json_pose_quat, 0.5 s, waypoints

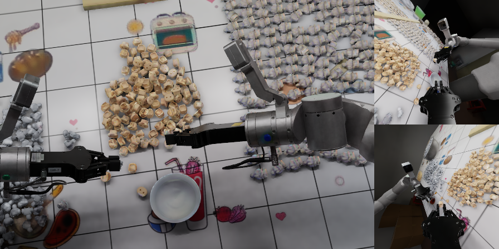R 362 58 117, 18 90 -40, 43 -43 -80, 12. L 333 171 115, -8 -96 -28, -68 -15 71, 9. Camera 118 75 894, 32 -5 -95, -16 -99 0
{"right": {"position": [0.362, 0.058, 0.117], "rotation": [0.515, -0.824, -0.137, -0.193], "gripper": 0.012}, "left": {"position": [0.333, 0.171, 0.115], "rotation": [0.569, 0.734, -0.316, 0.194], "gripper": 0.009}}

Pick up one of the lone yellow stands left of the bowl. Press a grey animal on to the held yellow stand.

{"right": {"position": [0.353, 0.065, 0.145], "rotation": [0.691, -0.690, -0.032, -0.213], "gripper": 0.000}, "left": {"position": [0.362, 0.161, 0.148], "rotation": [0.704, 0.677, -0.041, 0.210], "gripper": 0.000}}
